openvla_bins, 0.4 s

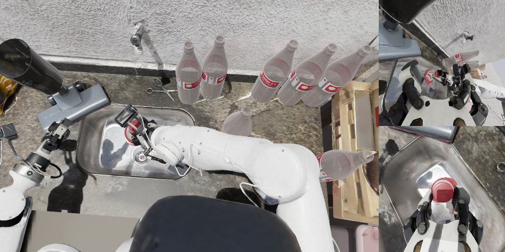R -190 10 909, -63 -18 76, 60 -73 33, 48. L -364 -8 755, 39 -83 40, 53 -15 -84, 93. Camera 904, 0 -29 -96

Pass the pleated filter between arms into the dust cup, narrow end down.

103 100 57 127 60 170 64 130 128 123 98 193 91 251
